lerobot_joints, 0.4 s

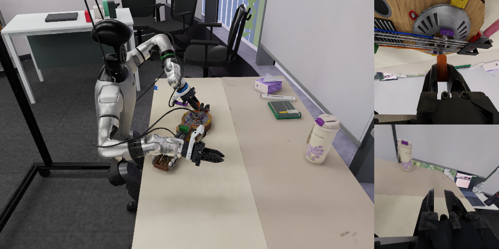R joints -9 -64 -5 -9 50 22 -15, 376 -322 166, 97 -16 -16, -12 -96 25, 21. L joints -112 58 -116 -26 44 -1 -44, 323 72 107, 60 -11 -79, 24 97 5, 18. Camera 257 -963 768, 1 81 -59, 100 -2 0
{"right_j1.pos": -9.4, "right_j2.pos": -64.0, "right_j3.pos": -5.0, "right_j4.pos": -9.3, "right_j5.pos": 49.9, "right_j6.pos": 21.8, "right_j7.pos": -14.7, "right_grip.pos": 26, "left_j1.pos": -112.3, "left_j2.pos": 58.0, "left_j3.pos": -115.7, "left_j4.pos": -26.3, "left_j5.pos": 43.7, "left_j6.pos": -1.4, "left_j7.pos": -44.0, "left_grip.pos": 22}

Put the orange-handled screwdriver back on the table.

{"right_j1.pos": -9.4, "right_j2.pos": -64.0, "right_j3.pos": -5.0, "right_j4.pos": -9.3, "right_j5.pos": 49.9, "right_j6.pos": 21.8, "right_j7.pos": -14.7, "right_grip.pos": 25, "left_j1.pos": -112.3, "left_j2.pos": 66.7, "left_j3.pos": -119.7, "left_j4.pos": -25.1, "left_j5.pos": 62.2, "left_j6.pos": -8.8, "left_j7.pos": -21.4, "left_grip.pos": 3}
